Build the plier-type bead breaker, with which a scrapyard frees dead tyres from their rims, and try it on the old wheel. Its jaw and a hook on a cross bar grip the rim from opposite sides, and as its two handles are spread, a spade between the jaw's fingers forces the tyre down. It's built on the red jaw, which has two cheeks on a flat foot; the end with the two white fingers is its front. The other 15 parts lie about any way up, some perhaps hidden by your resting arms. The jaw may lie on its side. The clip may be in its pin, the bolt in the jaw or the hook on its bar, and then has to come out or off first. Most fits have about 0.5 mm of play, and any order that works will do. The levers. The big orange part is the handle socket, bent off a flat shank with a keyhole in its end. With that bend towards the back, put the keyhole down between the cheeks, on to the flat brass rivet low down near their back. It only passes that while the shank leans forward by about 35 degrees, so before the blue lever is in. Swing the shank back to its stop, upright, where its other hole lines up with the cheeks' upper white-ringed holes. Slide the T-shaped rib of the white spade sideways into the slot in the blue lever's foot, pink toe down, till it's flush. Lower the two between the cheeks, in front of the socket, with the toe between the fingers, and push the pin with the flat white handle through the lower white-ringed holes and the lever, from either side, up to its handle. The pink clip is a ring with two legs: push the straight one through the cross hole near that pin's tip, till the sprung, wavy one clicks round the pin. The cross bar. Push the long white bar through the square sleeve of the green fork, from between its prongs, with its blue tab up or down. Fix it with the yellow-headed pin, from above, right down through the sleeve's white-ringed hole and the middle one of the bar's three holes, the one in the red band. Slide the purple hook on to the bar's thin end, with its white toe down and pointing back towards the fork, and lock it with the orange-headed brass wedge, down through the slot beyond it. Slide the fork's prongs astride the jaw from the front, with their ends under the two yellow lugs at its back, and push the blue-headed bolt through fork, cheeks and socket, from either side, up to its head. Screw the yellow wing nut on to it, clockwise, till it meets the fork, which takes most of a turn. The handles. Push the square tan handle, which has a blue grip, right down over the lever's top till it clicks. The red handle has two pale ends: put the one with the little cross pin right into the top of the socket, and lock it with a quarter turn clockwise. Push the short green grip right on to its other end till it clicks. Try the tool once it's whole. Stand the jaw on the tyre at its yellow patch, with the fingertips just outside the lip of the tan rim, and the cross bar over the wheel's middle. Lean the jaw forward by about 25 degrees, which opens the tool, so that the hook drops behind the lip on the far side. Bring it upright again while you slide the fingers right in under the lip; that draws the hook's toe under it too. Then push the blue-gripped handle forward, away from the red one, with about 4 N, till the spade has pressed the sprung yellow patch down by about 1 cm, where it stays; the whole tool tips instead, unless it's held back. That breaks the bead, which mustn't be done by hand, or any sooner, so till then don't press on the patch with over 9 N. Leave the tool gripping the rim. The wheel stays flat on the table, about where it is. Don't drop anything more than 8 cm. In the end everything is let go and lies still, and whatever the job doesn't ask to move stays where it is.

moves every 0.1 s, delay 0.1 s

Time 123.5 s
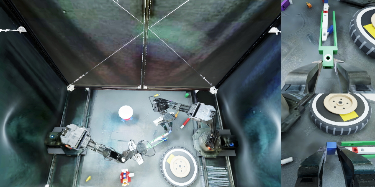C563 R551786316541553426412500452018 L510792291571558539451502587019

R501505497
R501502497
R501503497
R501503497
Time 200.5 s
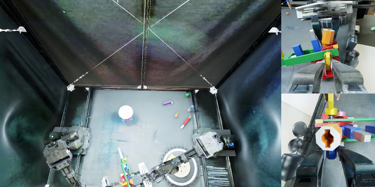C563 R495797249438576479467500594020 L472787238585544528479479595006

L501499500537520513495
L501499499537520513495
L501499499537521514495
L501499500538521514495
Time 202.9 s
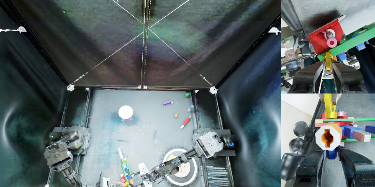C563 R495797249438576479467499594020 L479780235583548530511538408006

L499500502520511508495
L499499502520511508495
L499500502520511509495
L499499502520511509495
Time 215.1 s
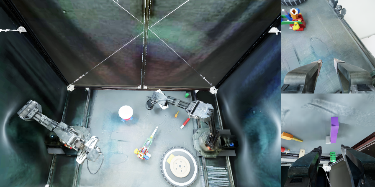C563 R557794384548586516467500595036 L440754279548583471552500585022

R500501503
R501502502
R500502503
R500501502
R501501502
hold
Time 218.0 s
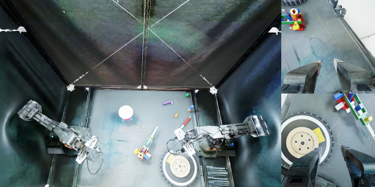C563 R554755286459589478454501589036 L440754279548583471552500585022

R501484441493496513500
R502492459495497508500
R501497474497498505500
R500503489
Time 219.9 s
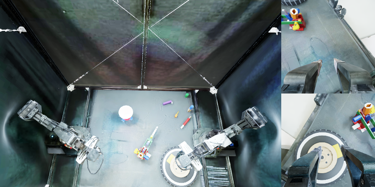C563 R554754279456586475451501587036 L440754279548583471552500585022

R500527570507505482500
R502525567507504482500
R502523566506505482500
R502521566506504483500
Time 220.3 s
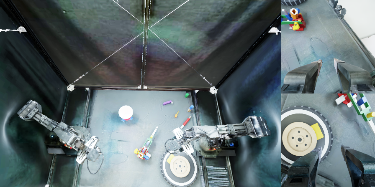C563 R556764300475595484455503589036 L440754279548583471552500585022

R500520567507504484500
R500521569508504484500
R501521569508504483500
R501520570508504483500
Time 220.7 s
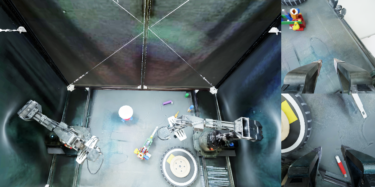C563 R556773322495600493459505591036 L440754279548583471552500585022

R501520571508503483500
R501520571508503484500
R501519571509503484500
R502519572509503484500
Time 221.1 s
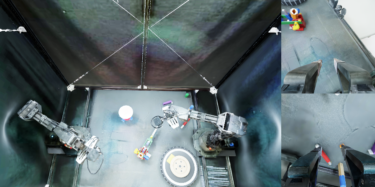C563 R556782345517599501464505593036 L440754279548583471552500585022

R503519572509503483500
R503518572509503483500
R503517572509502483500
R503514565508502485500
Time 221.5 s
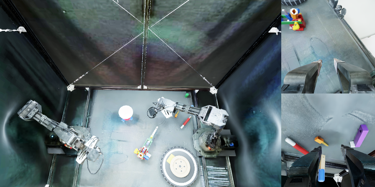C563 R557791368538592510467504594036 L440754279548583471552500585022

R503511559507502487500
R503504541505502492500
R503497527504501496500
R502492514
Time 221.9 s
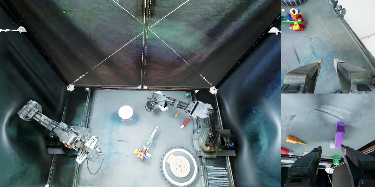C563 R557797382549586514469503595036 L440754279548583471552500585022

R501490509
R501489508
R502489507
R502489507
R501489506
R502491505
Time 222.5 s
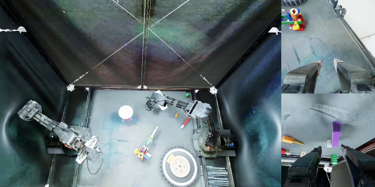C563 R557796383550585514469502595036 L440754279548583471552500585022

R501492504
R500493503
R499495502
R499497501
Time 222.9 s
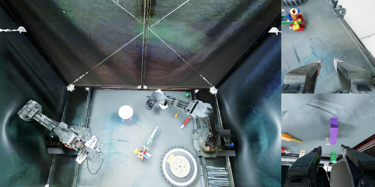C563 R558795384550586515469501595036 L440754279548583471552500585022

hold
hold
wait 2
R499491478497499506500
R498483456495498512500
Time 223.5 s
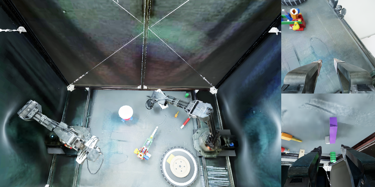C563 R558792382546588514469501595036 L440754279548583471552500585022

R497477438493497516500
R497479429491496516500
R497481426490496516500
R499481427491496516500
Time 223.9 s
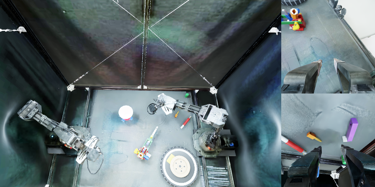C563 R557782360525597508466501594036 L440754279548583471552500585022

R499482427491496516500
R500482426490496516500
R499483427490497516500
R500483427490497515500
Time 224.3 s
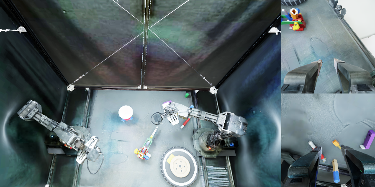C563 R556774340505600501462501592036 L440754279548583471552500585022

R500484427490497515500
R500485427490496515500
R499485428490497515500
R499485427490496514500
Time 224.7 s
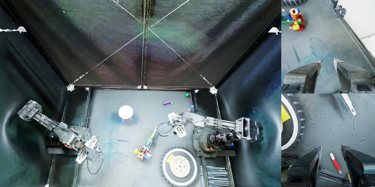C563 R555764313480597490458500591036 L440754279548583471552500585022

R499485428490496514500
R499484429490496514500
R499485429491496513500
R499485429491496513500
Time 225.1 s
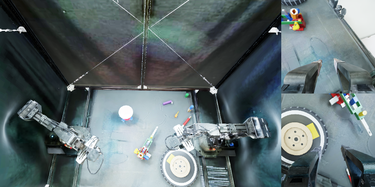C563 R554755293462591481456501590036 L440754279548583471552500585022

R500488435492496512500
R500490440493496511500
R499497459496497507500
R500504474499497503500
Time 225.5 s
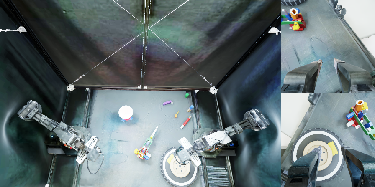C563 R555748272449581470452501588036 L440754279548583471552500585022

R499509488
R499512492
R499513494501499496500
R500514495501499496500
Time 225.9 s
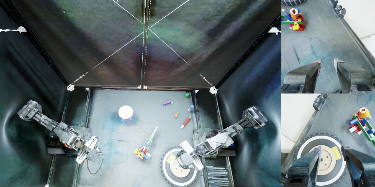C563 R554747271446579470452500588036 L440754279548583471552500585022

R500514495501499496500
R499514495501499496500
R500510495500499497500
R500507497
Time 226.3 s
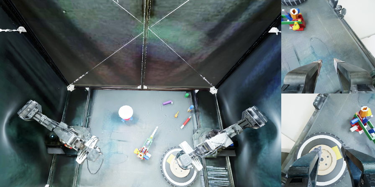C563 R554749270449580470452501588036 L440754279548583471552500585022

R500503498
R500502499
hold
hold
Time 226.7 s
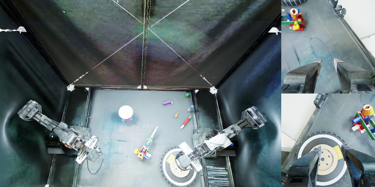C563 R554750270449581470451502587036 L440754279548583471552500585022

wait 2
R501510524504501493500
R500519548507502488500
R499526567507506483500
R500527570507507482500
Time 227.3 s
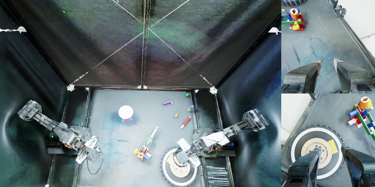C563 R554755282458588476451500587036 L440754279548583471552500585022

R503526567506506481500
R503525566506505481500
R501522566506505483500
R500520566507505484500
